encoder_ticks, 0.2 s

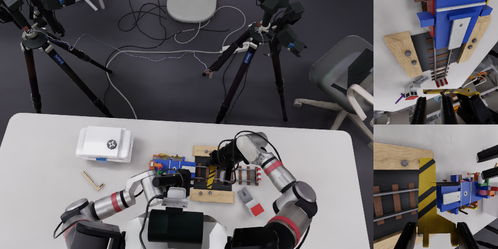R joints -50 -48 41 -79 89 -73 -66, 337 -128 155, -20 54 -82, 6 84 54, 49. L joints -30 32 -49 -118 27 58 -56, 253 -34 164, 24 -57 -78, 95 -4 32, 16. Camera 46 -34 1358, 37 2 -93, 5 -100 -1
1483,1500,2510,1144,3058,1220,1291,49,1707,2412,1491,705,2360,2710,1411,16

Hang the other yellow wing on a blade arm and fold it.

1474,1564,2522,1178,3051,1227,1132,6,1707,2412,1491,705,2360,2710,1411,16
